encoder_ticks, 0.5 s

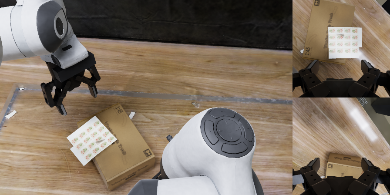R joints 5 -8 25 -153 20 160 101, 416 -16 166, 20 19 -96, -72 69 -2, 85. L joints -3 25 4 -101 -12 112 96, 600 219 167, -21 -17 -96, -72 70 4, 85. Camera 152 7 794, 61 5 -79, 8 -100 0
2106,1955,2337,310,2277,3872,3203,85,2009,2329,2097,904,1908,3324,3137,85

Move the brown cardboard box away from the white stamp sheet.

2085,2058,2384,343,2120,3974,3440,85,2033,2477,2078,1101,1903,3242,3201,85
